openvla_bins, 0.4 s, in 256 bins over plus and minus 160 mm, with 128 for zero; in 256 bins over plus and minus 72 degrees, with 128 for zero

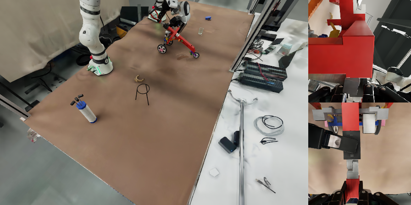R 45 -711 1199, -39 35 85, -44 74 -51, 23. L 107 -666 1218, -65 56 -51, 39 -33 -86, 25. Camera 852, -2 -57 -82

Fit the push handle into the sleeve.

128 128 128 128 128 128 1 122 124 127 128 128 128 1
